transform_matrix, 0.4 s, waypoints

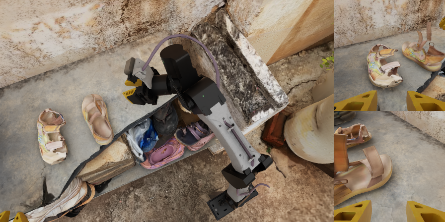R 454 -41 94, 52 78 -35, 82 -57 -5, 29. L 270 317 140, 83 -54 -11, -55 -84 -2, 25. Camera 147 -12 650, 32 -16 -93, -48 -87 -2
right matrix: 0.239 0.820 0.520 0.454 0.255 -0.570 0.781 -0.041 0.937 -0.054 -0.345 0.094; gripper: 0.029
left matrix: 0.077 -0.550 0.832 0.270 -0.074 -0.835 -0.545 0.317 0.994 -0.019 -0.105 0.140; gripper: 0.025

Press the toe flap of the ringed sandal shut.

right matrix: 0.106 0.932 0.346 0.460 0.248 -0.361 0.899 -0.031 0.963 -0.009 -0.269 0.097; gripper: 0.010
left matrix: 0.081 -0.552 0.830 0.270 -0.067 -0.834 -0.548 0.317 0.994 -0.011 -0.105 0.140; gripper: 0.024
